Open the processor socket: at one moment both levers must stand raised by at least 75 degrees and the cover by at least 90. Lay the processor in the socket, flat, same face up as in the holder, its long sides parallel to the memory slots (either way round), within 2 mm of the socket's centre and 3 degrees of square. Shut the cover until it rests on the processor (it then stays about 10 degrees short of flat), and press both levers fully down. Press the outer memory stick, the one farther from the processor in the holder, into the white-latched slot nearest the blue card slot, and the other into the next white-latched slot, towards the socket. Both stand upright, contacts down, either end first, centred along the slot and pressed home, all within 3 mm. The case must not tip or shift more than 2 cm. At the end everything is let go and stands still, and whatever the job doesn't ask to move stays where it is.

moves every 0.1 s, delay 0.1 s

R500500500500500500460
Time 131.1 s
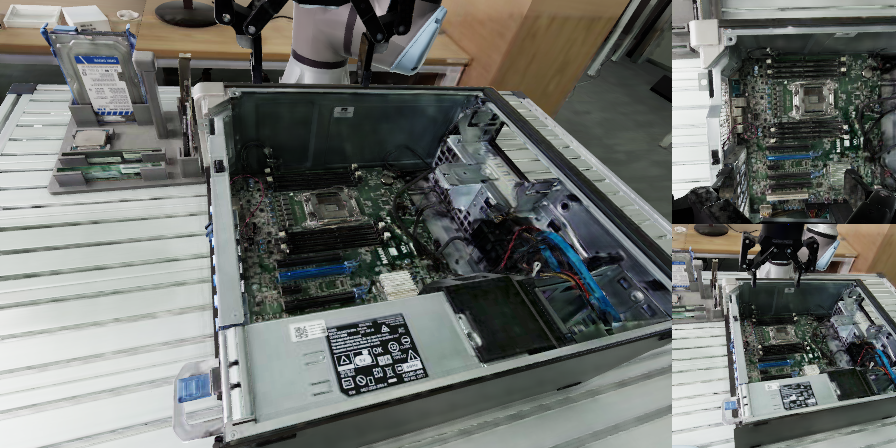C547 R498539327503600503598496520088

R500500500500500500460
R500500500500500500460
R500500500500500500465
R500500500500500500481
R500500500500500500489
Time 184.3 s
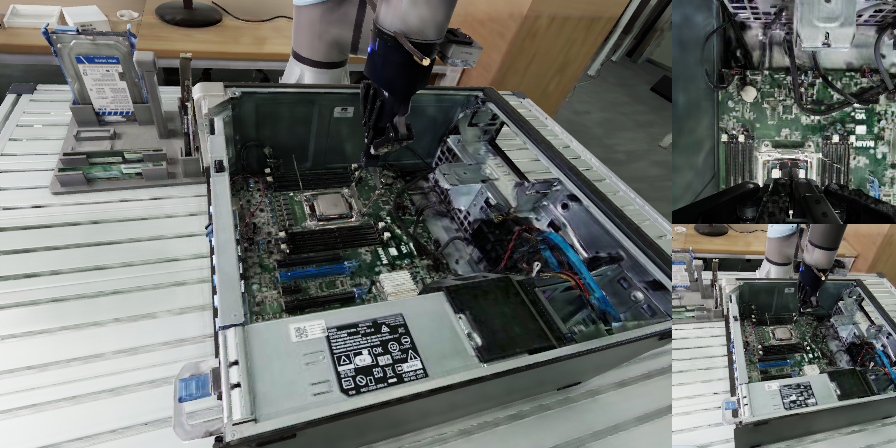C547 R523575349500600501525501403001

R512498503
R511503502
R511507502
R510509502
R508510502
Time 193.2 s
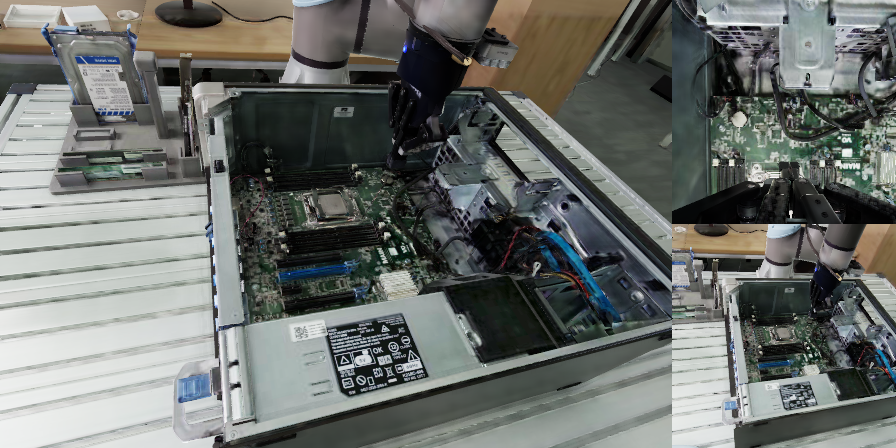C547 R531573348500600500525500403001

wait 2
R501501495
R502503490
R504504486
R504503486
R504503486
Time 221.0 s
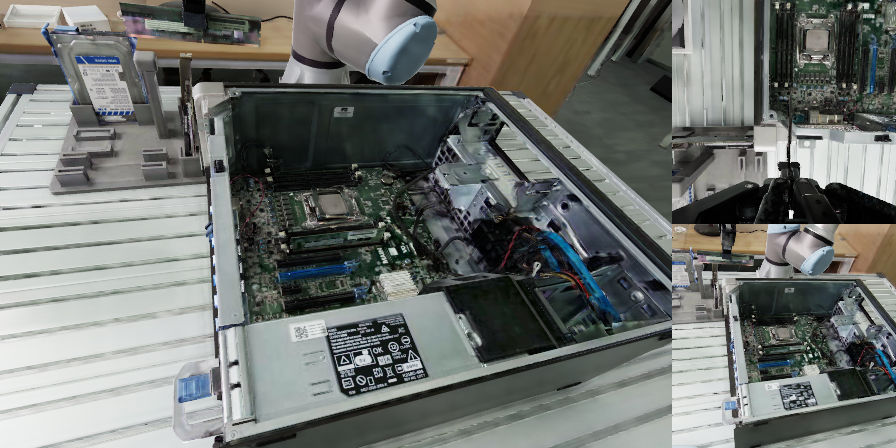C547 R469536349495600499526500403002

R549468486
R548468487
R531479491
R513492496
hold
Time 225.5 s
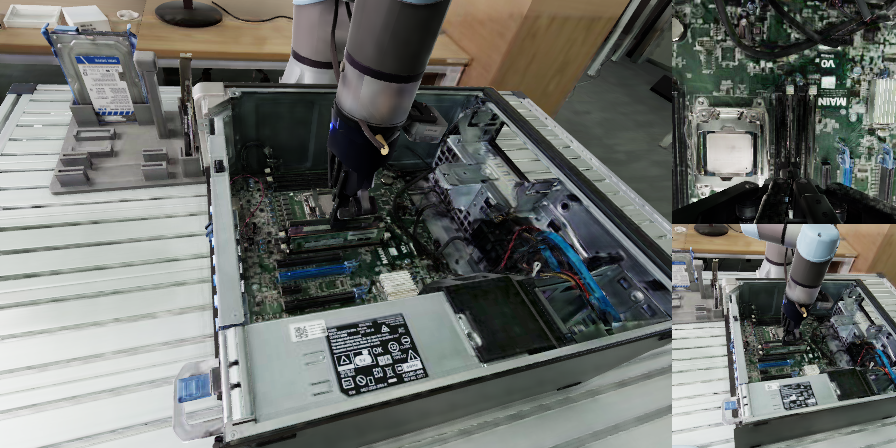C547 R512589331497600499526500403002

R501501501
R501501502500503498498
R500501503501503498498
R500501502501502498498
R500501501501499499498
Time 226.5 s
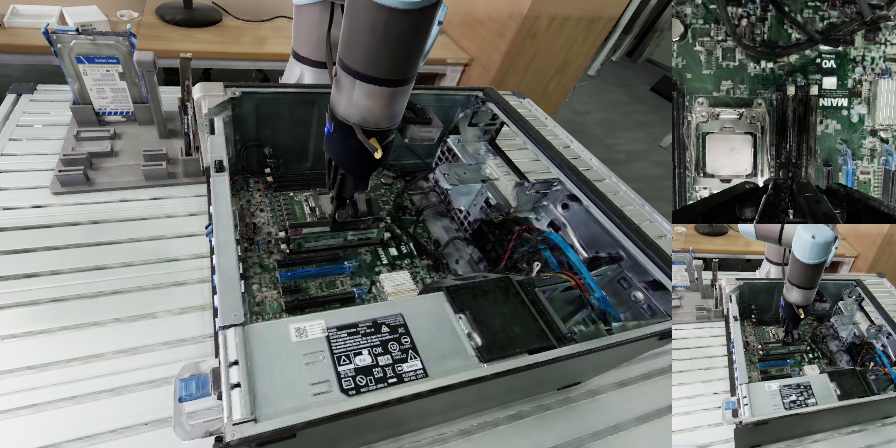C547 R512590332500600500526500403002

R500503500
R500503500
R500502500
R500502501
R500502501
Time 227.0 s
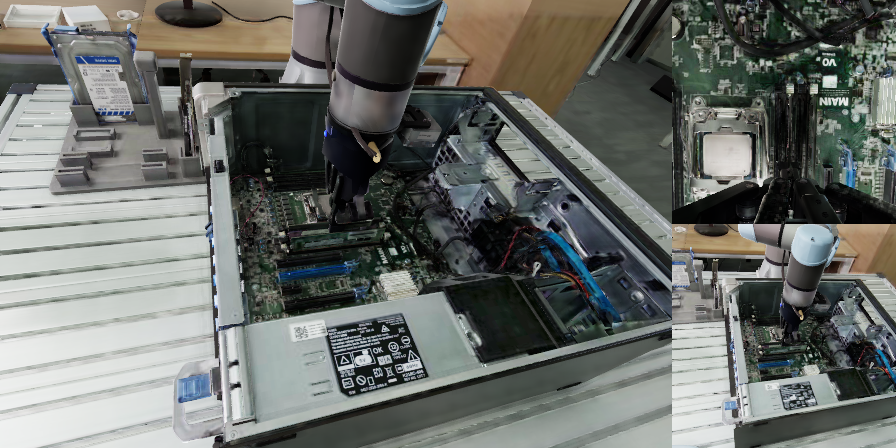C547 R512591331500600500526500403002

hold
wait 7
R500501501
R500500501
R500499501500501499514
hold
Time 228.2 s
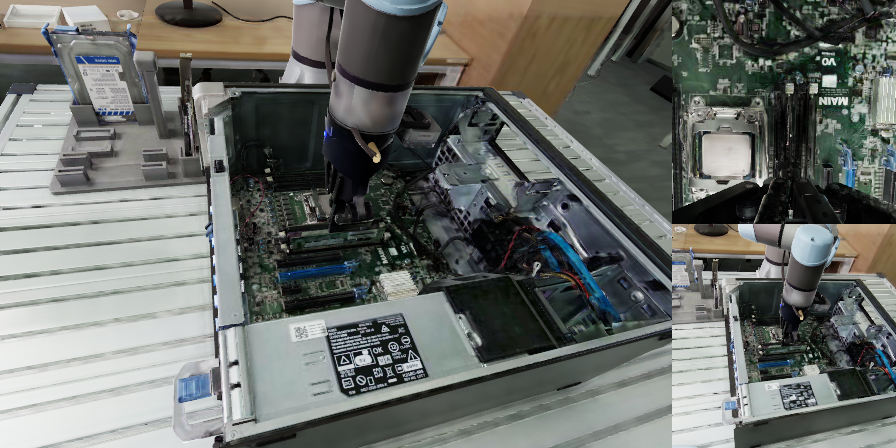C547 R512591331500600500526500403002

R500493501
R500488500500500500490
R500466499500500500490
R500449498500500500491
R498446502
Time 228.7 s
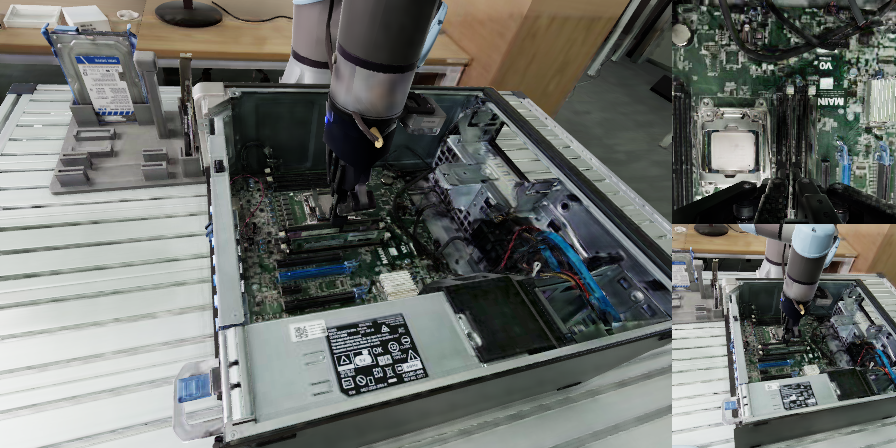C547 R512584332500600500525500403005

R495459506
R493468510500500500540
R493467511500500500540
R496478507500500501540
R498490503499500501532
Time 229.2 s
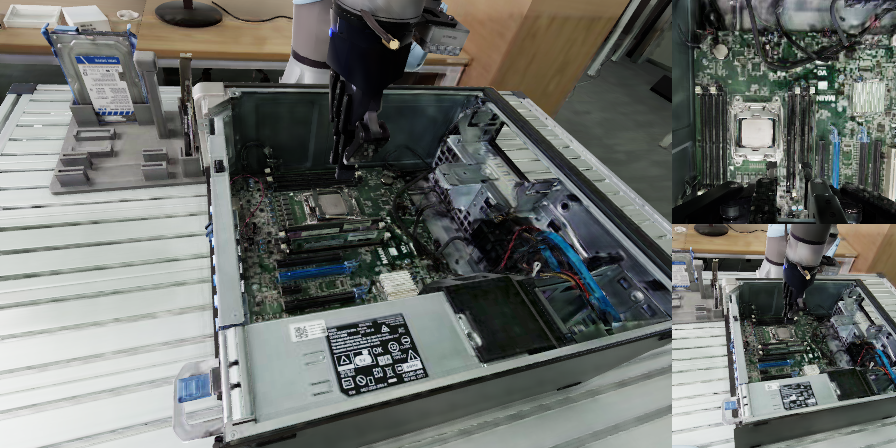C547 R510566335500600501525500403027

R499500499500500500519
R500500500500500500507
hold
hold
hold
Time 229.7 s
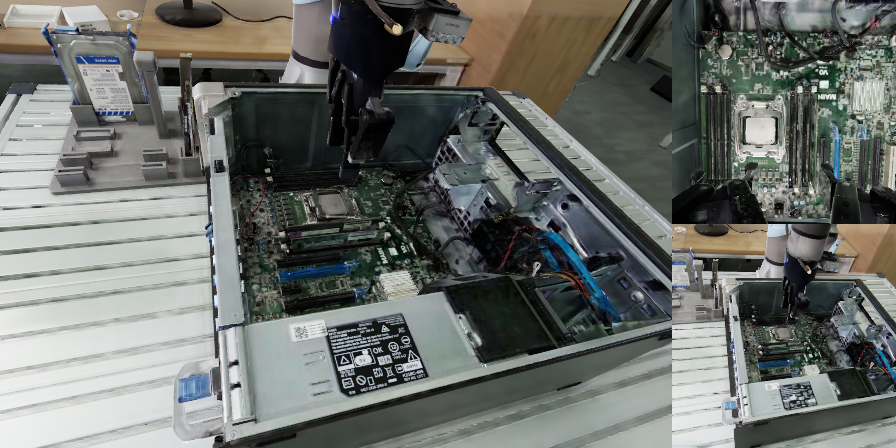C547 R510565335500600501525501403053

hold
hold
hold
hold
hold
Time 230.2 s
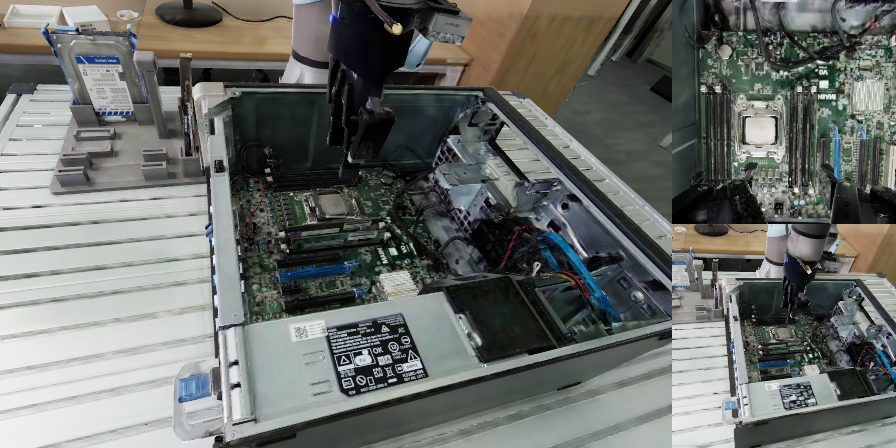C547 R510565335500600500525501403053

hold
hold
hold
hold
hold
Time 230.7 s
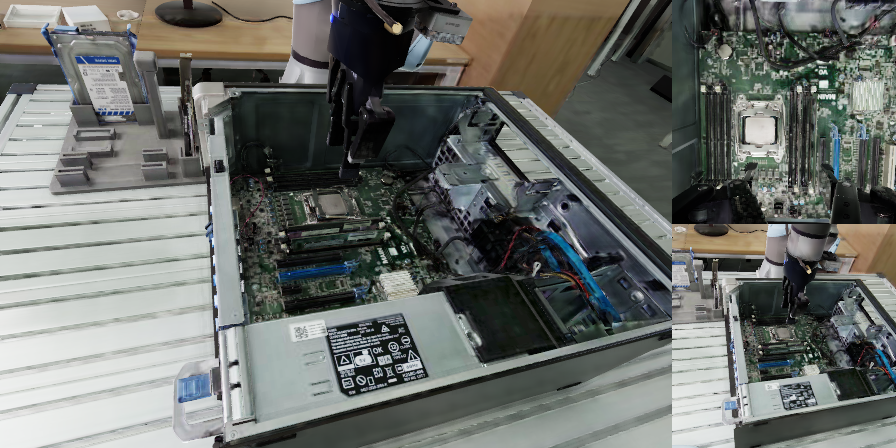C547 R510565335500600500525500403053

hold
hold
hold
hold
hold
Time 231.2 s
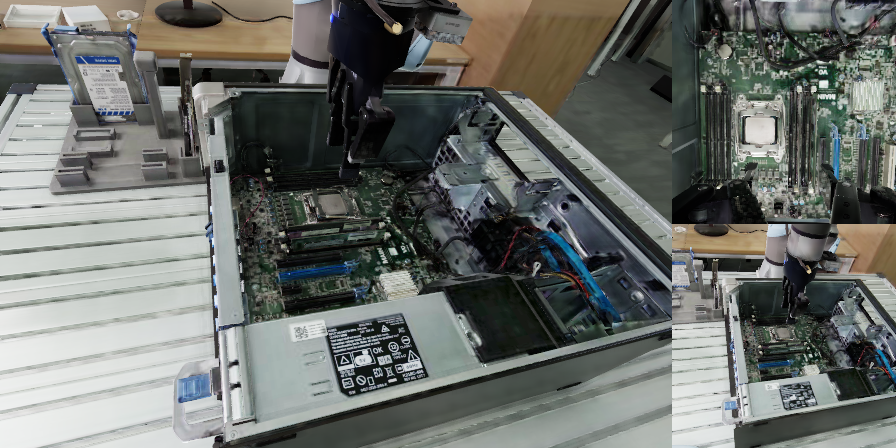C547 R510565335500600500525500403053

done
